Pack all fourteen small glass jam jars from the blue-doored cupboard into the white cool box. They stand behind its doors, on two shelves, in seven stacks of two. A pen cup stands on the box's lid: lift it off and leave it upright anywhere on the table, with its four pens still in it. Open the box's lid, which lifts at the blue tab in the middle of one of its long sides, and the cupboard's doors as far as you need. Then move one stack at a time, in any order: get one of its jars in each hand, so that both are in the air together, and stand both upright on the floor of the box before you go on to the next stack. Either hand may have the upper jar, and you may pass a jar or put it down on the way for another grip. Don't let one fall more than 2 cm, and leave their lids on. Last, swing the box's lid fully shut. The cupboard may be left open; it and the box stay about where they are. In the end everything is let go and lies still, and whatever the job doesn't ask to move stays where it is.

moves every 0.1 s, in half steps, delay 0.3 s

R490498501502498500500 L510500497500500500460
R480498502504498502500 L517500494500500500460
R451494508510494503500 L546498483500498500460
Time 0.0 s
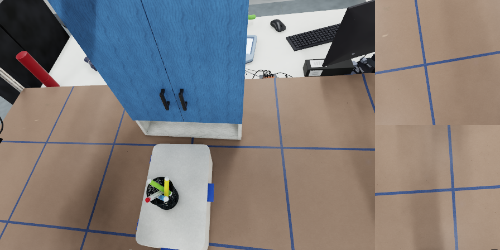C557 R655669321497599512599505486087 L277660356499599512595505470087

R423492511515490504500 L569498474
R381488518521484508500 L606496460498496500460
R347484522527478509500 L635494448496494500469
R312480528534474512500 L666494437496494498483
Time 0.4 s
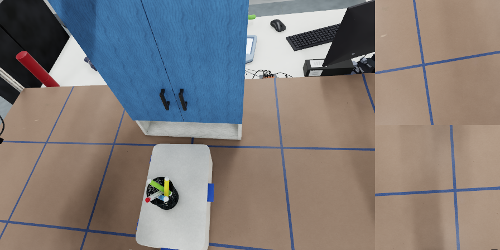C557 R652668322497599514599505487087 L279660355499599512595505470069

R288476531540470514500 L687492428496494498484
R270474533544468515500 L702492420496492498492
R260472532544468517500 L710492417496492498500
R254470532546468517500 L716490417496492498500
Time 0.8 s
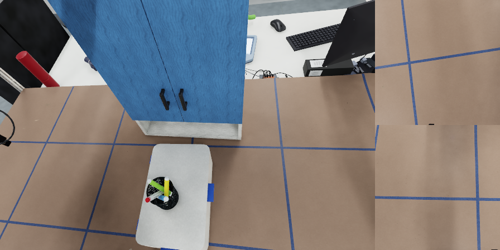C557 R636667325492597524599509496087 L294660350499599511596504472036

R252468531546468517500 L718490414496492498500
R250468531546466517500 L720490414496492498500
R250468531546466517500 L720490414496492498500
R250468531546466517500 L720490414496492498500
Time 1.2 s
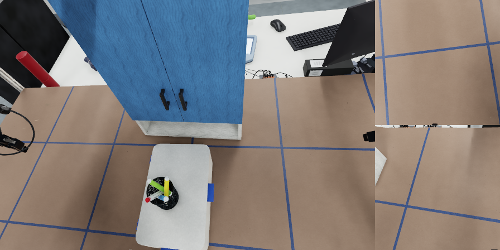C557 R608664329482590540598514511087 L319659341499600509597503475031

R248466533546466519500 L720490414496492498500
R248466533546466519500 L720490414494494499500
R248466531546466519500 L720490414494494499500
R248466531546466517500 L720490414494494499500
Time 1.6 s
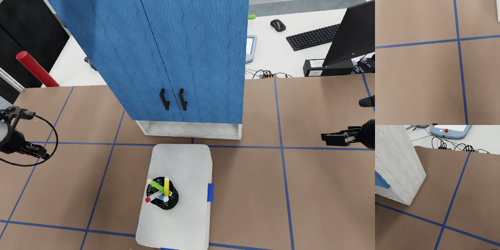C557 R579661333471580553595516528087 L346658331499600507598502478031

R250466531546466517500 L720490414496492498500
R250466531546466517500 L720490414496492498500
R252470531546468517500 L719490412496492498500
R252470531546468517500 L718490414496492500500
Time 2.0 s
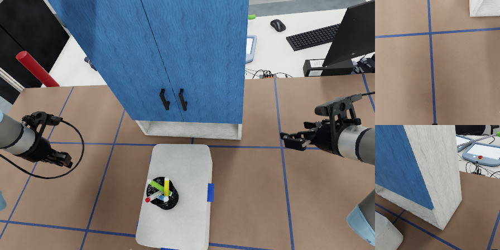C557 R549657338457566562588516544087 L372657321500600505598501481031

R254470530546468517500 L718490414496492500500
R264472529544468515500 L710490417496492500500
R274472526542470515500 L702490420496492500500
R301476523538474512500 L677492431496494498500
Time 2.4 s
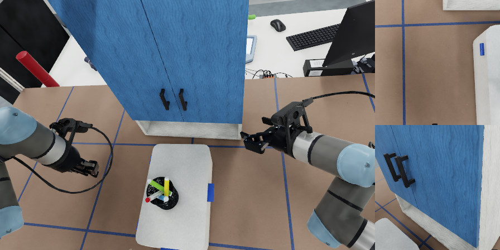C557 R519653342444550566580511559087 L398656311500600503599501484031

R325478520531478510500 L656492440496494498500
R367484515525482509500 L620494454
R401488511519486506500 L589494466
R436492507513492505500 L556496477
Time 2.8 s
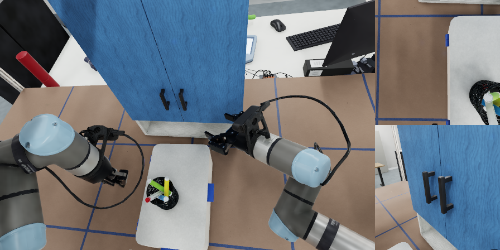C557 R492650345433535566571505570087 L423655301500600501599500487031

R462496504506496503500 L533498486
R478498503 L517500492
R488500501 L508500497
R494500499 L504500500
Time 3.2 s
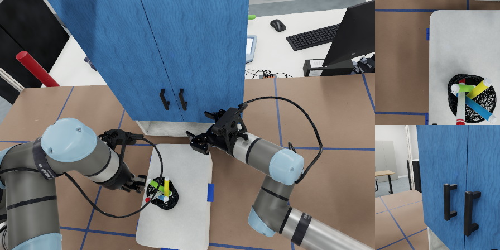C557 R479648347428527564567500574087 L434654297500600500599500488031

R496500498
hold
hold
hold
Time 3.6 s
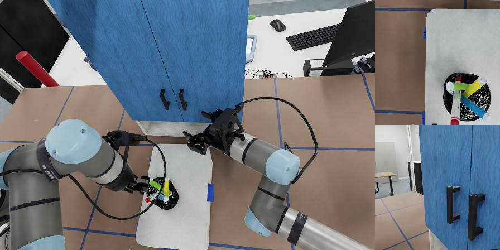C557 R477648347428526564567500575087 L436654296500600500599500489031

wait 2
R497500510
R492500519
R477500543
R468498568
R457498583
R450496594
R443496583
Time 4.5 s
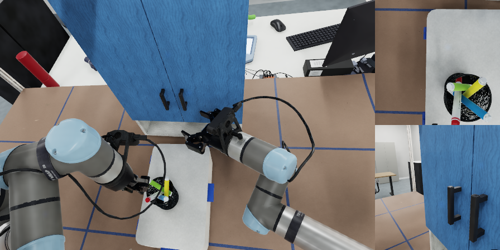C557 R475649349428526564566500575087 L436654296500600500599500489031

R440496571
R438496554
R438496539
R450498520500496500500
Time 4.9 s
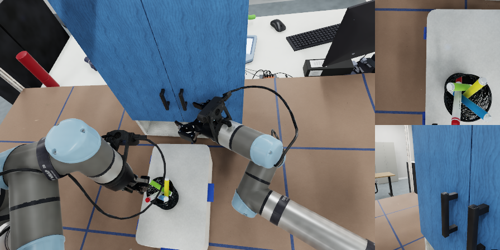C557 R469649359428526564566500575087 L436654296500600500599500489031

R462498502500492500500
R475500473500482498500
R484500446500474500500
R498500410500460500500
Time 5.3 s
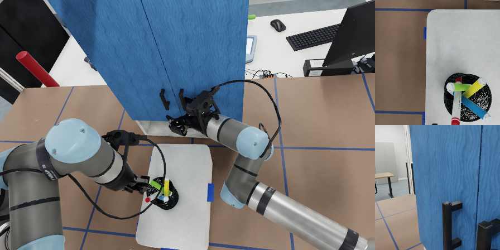C557 R462648364427526564566500575087 L436654296500600500599500489031

R513498382500448500500
R536496355502434500500
R555496333502424500500
R581496326502418500500
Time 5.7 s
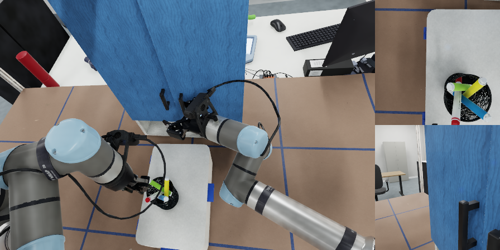C557 R460649358421526556558500581088 L436654296500600500599500489031

R600498321502414500500
R616498338500416500500
R630502352500420498500
R627504381500430498500
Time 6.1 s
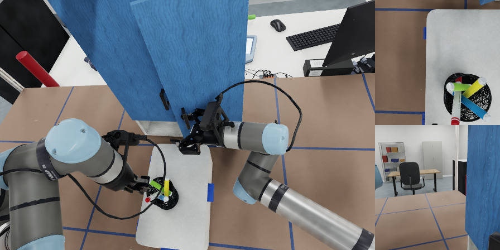C557 R464648339408526530531500595088 L436654296500600500599500489031

R622504405502438498500
R597504434502452498500
R575502455502464498500
R549502474502478498500
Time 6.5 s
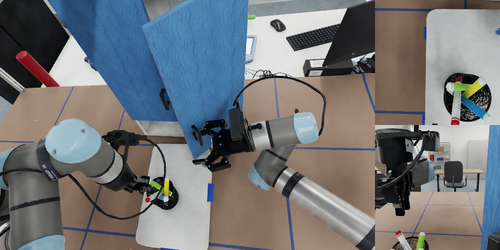C557 R478648321403525498498500600088 L436654296500600500599500489031

R531500486500488498500
R518500496
R510500499
R506498501
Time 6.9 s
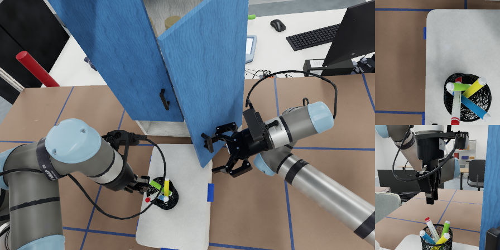C557 R488648314405526482481500598088 L436654296500600500599500489031

R504498502
hold
hold
hold
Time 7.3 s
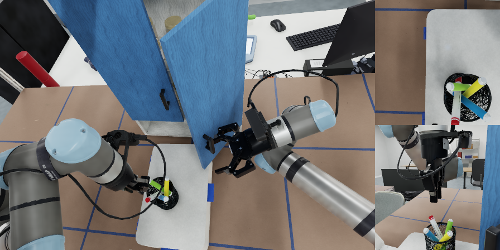C557 R489648314406526480480500598088 L436654296500600500599500489031

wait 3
L508504501
L516508502500496500500
L541522509500490500500
L564532513500486500500
L589546520500480500500
L607556524500476500500
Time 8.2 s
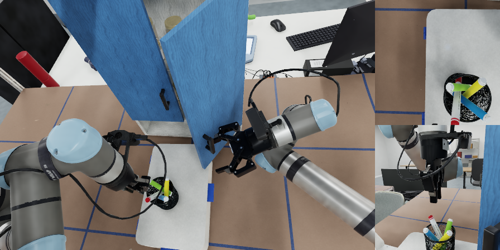C557 R489648314406527480480500598088 L437655296500600500599500489031

L607560524500476500500
L601564523500478500500
L578570517500482500500
L558574511500488500500
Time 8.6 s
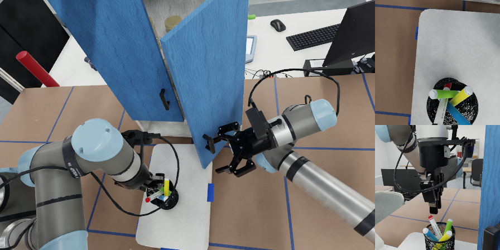C557 R489648314406526481480500598088 L446660299500600500600500497031

L537580508500492500500
L523584503
L510576501
L504568500
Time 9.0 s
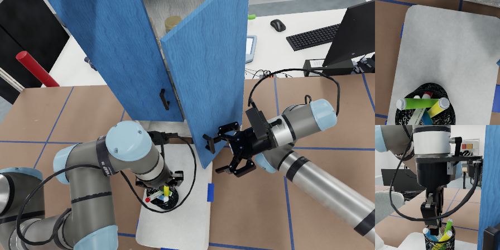C557 R489648314406526481480500598088 L456668301500600500600500504031

L500548500
L500530500
R509500505500502500500 L498518500500500500468
R517500510502504500500 L498508500500500500468
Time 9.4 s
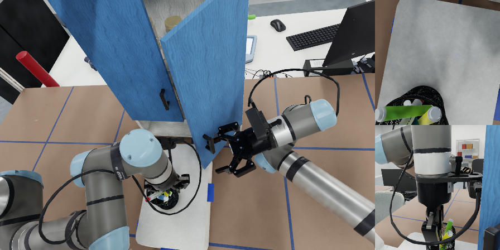C557 R489648314406526480480500598088 L458677301500600500600500506031

R532500518502512500500 L498504500500500500468
R549502527502518498500
R549502523502530496500 L498490500500500500480
R546504515500538496500 L500480500500500502492
